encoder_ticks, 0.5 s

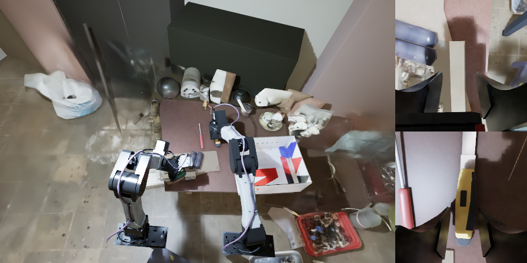R joints 14 151 111 -17 1 0, 566 -89 24, 54 11 -84, 21 -98 1, 42. L joints -8 108 44 -8 48 66, 297 76 82, 11 -76 -64, -99 -15 1, 53. Camera -98 7 1093, 54 1 -84, 7 -100 3
2202,3761,3306,1858,2062,2052,42,1962,3276,2546,1957,2596,2794,53

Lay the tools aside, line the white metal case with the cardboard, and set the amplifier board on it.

2230,3621,3196,1801,2052,1918,33,1964,3276,2546,1957,2603,2796,53
